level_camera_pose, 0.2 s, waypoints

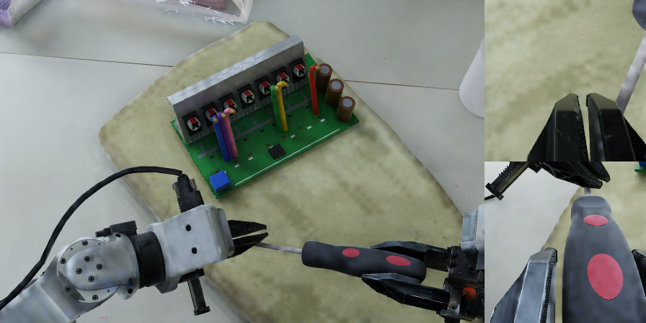R 127 557 139, -93 21 29, 34 33 88, 26. L 14 585 180, 87 36 33, 27 20 -94, 0. Camera 682, 0 92 40, 100 0 0
R532639285407521529534533588026 L504646295587536533527520406000

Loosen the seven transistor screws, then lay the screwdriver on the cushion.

R532637286406514532535532588022 L503646295587536533527519406000
